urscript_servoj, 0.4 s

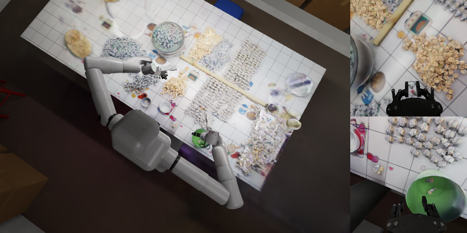R joints 88 90 -109 -133 136 57 -43, 209 -251 140, -5 24 -97, 29 -93 -24, 45. L joints -102 52 125 -102 -88 39 7, 484 203 119, 42 -18 -89, -71 -68 -19, 19. Camera 110 -128 1303, 11 7 -99, 54 -84 0
servoj([1.5411, 1.5647, -1.9104, -2.3274, 2.3814, 0.9987, -0.7471]) # right
rq_move(90) # right
servoj([-1.7798, 0.8996, 2.1864, -1.7730, -1.5339, 0.6849, 0.1234]) # left
rq_move(184) # left

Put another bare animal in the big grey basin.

servoj([1.5305, 1.3202, -1.9160, -2.3332, 2.5120, 0.7748, -0.8878]) # right
rq_move(87) # right
servoj([-1.7419, 0.9246, 2.1434, -1.6133, -1.5140, 0.6326, 0.0490]) # left
rq_move(255) # left
